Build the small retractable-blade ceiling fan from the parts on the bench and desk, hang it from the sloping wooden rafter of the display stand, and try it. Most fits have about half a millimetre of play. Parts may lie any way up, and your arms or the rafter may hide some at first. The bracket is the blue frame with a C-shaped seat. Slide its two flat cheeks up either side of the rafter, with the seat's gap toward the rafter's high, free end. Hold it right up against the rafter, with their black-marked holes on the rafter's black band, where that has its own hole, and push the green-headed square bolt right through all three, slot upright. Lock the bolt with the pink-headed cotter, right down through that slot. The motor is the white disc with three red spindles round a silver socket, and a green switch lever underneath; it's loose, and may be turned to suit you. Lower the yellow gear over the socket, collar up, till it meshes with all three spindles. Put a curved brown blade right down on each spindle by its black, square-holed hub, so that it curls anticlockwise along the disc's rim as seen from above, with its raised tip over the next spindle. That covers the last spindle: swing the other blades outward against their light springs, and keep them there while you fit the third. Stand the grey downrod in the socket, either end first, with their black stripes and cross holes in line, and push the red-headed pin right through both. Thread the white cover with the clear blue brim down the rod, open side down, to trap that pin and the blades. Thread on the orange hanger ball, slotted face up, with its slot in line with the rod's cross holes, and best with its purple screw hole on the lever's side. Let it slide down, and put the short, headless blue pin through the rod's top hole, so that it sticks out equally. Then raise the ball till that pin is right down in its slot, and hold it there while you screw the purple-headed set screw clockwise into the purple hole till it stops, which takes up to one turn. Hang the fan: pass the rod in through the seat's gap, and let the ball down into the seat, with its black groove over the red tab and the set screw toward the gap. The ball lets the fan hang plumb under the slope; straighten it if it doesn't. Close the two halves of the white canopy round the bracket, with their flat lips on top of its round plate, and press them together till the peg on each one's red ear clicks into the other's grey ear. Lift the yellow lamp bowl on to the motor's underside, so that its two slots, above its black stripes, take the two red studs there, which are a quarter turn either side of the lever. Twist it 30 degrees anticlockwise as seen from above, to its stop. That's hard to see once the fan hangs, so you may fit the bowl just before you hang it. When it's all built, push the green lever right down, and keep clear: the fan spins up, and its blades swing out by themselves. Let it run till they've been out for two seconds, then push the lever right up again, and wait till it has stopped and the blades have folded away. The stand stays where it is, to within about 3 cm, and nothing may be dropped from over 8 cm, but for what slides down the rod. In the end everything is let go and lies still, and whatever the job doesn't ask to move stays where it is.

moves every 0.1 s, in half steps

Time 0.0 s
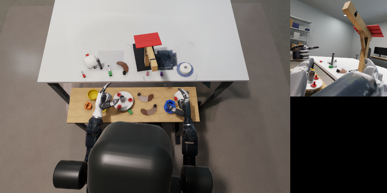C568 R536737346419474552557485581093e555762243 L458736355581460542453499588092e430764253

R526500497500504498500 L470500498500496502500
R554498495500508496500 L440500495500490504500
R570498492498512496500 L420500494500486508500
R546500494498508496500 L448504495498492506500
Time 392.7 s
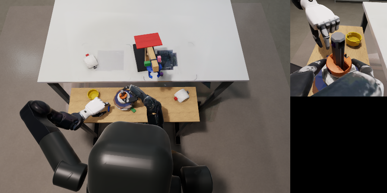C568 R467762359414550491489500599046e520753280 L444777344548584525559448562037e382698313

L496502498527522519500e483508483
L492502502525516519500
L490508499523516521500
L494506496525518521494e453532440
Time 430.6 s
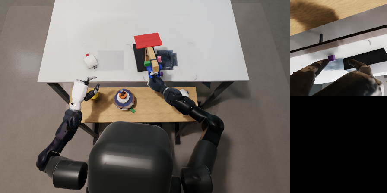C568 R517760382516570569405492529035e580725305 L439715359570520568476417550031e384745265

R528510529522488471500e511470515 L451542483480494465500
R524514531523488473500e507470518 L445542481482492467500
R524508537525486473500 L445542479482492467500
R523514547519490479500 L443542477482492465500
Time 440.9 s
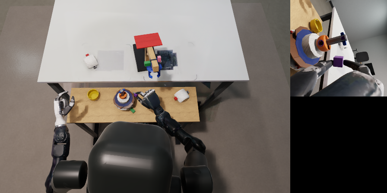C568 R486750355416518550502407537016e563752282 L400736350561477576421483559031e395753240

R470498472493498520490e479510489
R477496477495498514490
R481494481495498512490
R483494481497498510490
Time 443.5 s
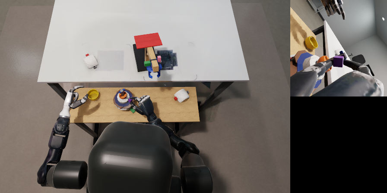C568 R479748347413506549517410541016e556756277 L420736356585499552449479583041e385747252

L551490523493534522507
L547496524493532522508
L545498524493532522507
L545502524493532522508
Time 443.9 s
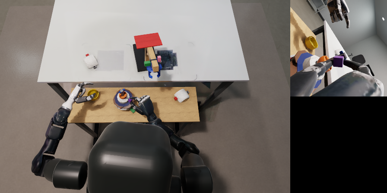C568 R479748347413506549517410541016e556756277 L431737359594514531473479594048e380741263

L545504524493532522507
L545508522493532522508
L545512522493532522507
L545516522493534522507
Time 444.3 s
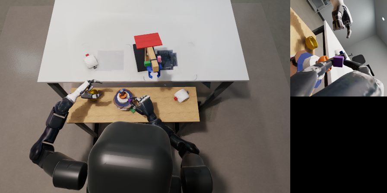C568 R479748347413506549517410541016e556756277 L440742362595530507497484599055e379736276

L547518522495534522505
L551520519495534520500
L553524517495532520500
L555530511495530518500
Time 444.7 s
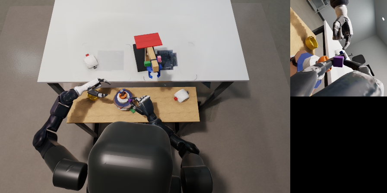C568 R479748347413506549517410541016e556756277 L449749364589543484521492597057e382732289

L551526509497528514500
L544524506497522512500
L528510505500512506500
L524506499500508502500
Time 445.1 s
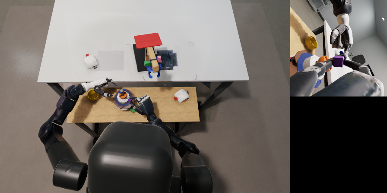C568 R479748347413506549517410541016e556756277 L455753364583548473533496594057e387731297

L522514495500506502500
L522518493500504504500
L522514493500504502500
L518510495
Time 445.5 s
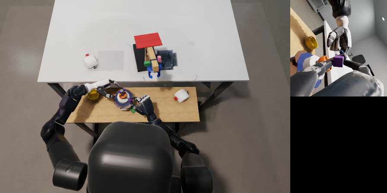C568 R479748347413506549517410541016e556756277 L459756363582549471535497593057e389732298

L516510495500502502500
L514510495500502502500
L514512495498504502500
L512508497
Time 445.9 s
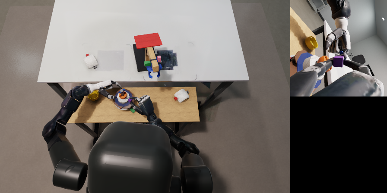C568 R479748347413506549517410541016e556756277 L461757363581550469537498593057e390732298

L508504500
L504502498
L502504498
hold
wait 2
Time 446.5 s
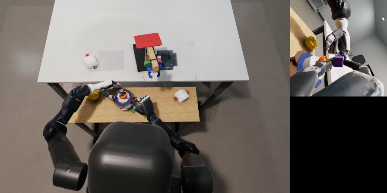C568 R479748347413506549517410541016e556756277 L462758363581550469537498593057e391733299

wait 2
L508506494
L516510491
L514510491
L512510491
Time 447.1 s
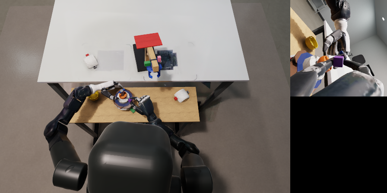C568 R479748347413506549517410541016e556756277 L464759362580550469538497593057e392733299

L510510493
L512510493
L512510493
L512510493
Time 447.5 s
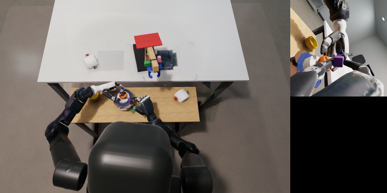C568 R479748347413506549517410541015e556756277 L466760361580550469538497593057e393734298

L512510493
L508508496
L504506498
hold
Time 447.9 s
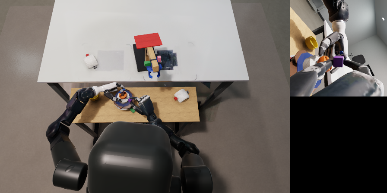C568 R479748347413506549517410541015e556756277 L467761360581550468538497592057e393735298

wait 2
L498502500500498502495
L498502500500498502495
L500500498500500500495
L500500500500500500495
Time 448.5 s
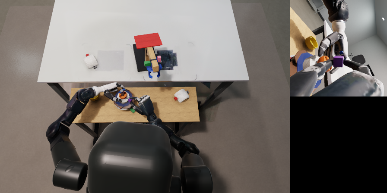C568 R479748347413506549517410541015e556756277 L467761360580551469537498593056e393735298

L500500500500500500495
L500500500500500500495
L500500500500500500495
L500500500500500500495
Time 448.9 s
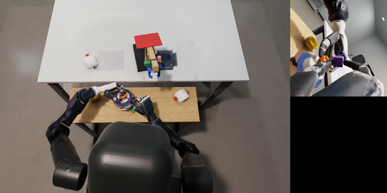C568 R479748347413506549517410541015e556756277 L467761360580551469537498593047e393735298

L500500500500500500495
L500500500500500500495
L500500500500500500495
L500500498500500500495
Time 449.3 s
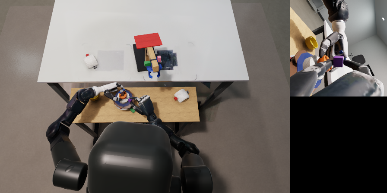C568 R479748347413506549517410541015e556756277 L467761360581551469537498593046e393735298

L500500500500500500495
L500500500500500500507
hold
hold
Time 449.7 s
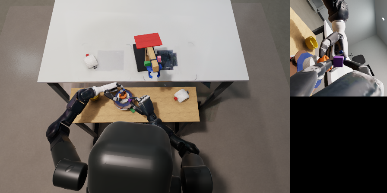C568 R479748347413506549517410541015e556756277 L467761360581551469537498593046e393735298

hold
L498484502
L498466504
L498458504
L498454504
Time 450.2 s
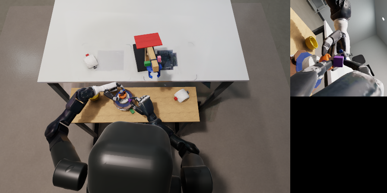C568 R479748347413506549517410541015e556756277 L467758360580551468537499593046e392734298

L498452504
L500452504506500500500
L500460506
L500470504
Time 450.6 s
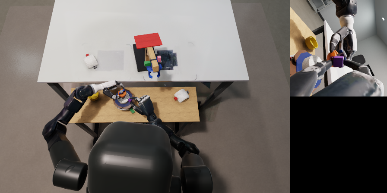C568 R479748347413506549517410541015e556756277 L467752360580552469537498593046e390732299

L500474504
L500476504
L500474504
L500474504
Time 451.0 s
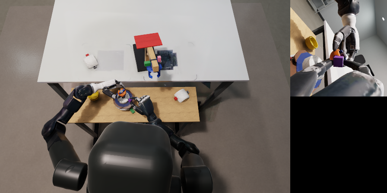C568 R479748347413506549517410541015e556756277 L467750360580552469537498593046e390731299

L500472504
L500472504
L500480504
L498488504
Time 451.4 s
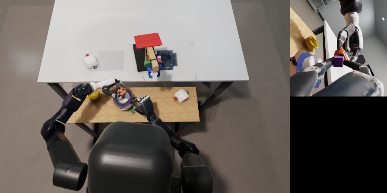C568 R479748347413506549517410541015e556756277 L467747360580552470537498593046e389730300

L500492502
L500492502
L500492502
L500492502
L500494502
L500496502
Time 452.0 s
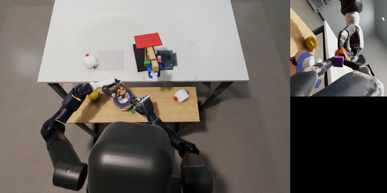C568 R479748347413506549517410541015e556756277 L467747360580552470537497593046e389730300

L500496502
hold
hold
L500498500500500500490
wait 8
R504478498511500489490
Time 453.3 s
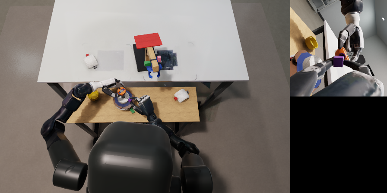C568 R479747347413506549516410540015e557755278 L467747360580552470537498593046e389730300

R506458496521500477490
R508444494529500472490
R518442497531502472490
R518446497531502472490
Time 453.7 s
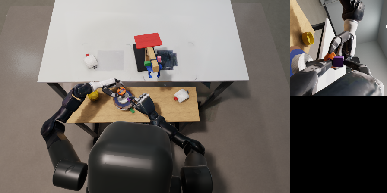C568 R479738344414512550500403524015e563753280 L467747360580552470537498593046e389730300

R516450495531502472490
R516458497529502472490
R516462497529502472490
R514468497531502472490
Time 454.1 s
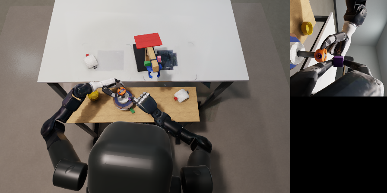C568 R481731342417518554482402505015e571748284 L467747360580552470537498593046e389730300

R514472497531502472490
R514480497528502470490
R514486499529502472490e529476512
R512492501531502472490e525480511
